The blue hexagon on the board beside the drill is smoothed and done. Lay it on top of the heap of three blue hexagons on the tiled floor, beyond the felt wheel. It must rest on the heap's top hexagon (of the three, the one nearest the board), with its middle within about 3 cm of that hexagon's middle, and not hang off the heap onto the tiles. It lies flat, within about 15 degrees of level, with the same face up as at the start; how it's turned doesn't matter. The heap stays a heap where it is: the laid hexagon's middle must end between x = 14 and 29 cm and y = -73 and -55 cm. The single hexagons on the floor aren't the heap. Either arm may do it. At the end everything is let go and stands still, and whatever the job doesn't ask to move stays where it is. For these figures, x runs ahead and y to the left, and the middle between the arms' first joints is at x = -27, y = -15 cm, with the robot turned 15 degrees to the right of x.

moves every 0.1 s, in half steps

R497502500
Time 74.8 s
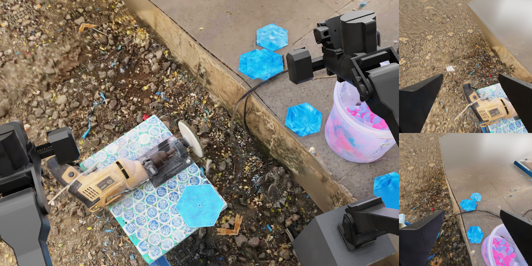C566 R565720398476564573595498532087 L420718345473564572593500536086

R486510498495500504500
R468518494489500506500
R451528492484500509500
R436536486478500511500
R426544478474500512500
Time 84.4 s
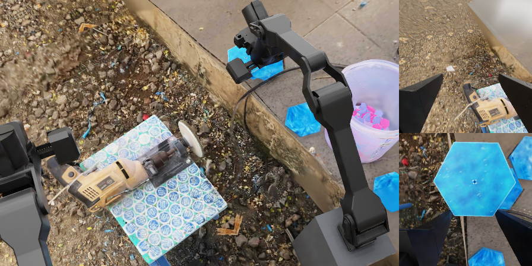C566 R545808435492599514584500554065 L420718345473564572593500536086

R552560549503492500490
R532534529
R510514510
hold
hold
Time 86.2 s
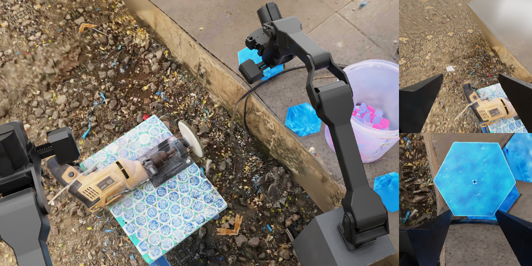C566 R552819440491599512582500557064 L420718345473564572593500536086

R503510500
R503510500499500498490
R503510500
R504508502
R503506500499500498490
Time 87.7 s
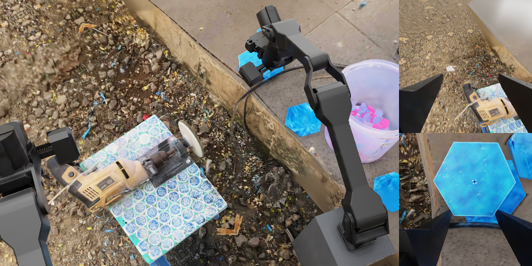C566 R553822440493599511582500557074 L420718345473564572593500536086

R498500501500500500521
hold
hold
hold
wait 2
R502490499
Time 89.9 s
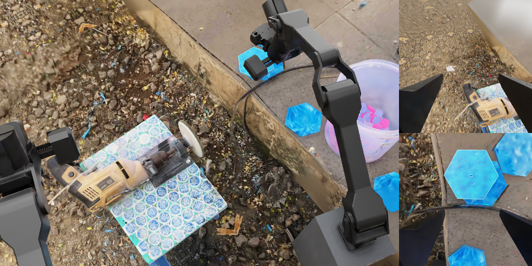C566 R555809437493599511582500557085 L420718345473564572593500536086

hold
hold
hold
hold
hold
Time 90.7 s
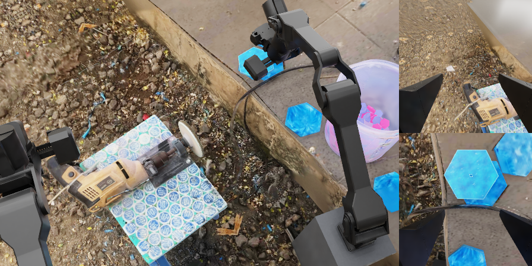C566 R555809437493599511582500557085 L420718345473564572593500536086

done
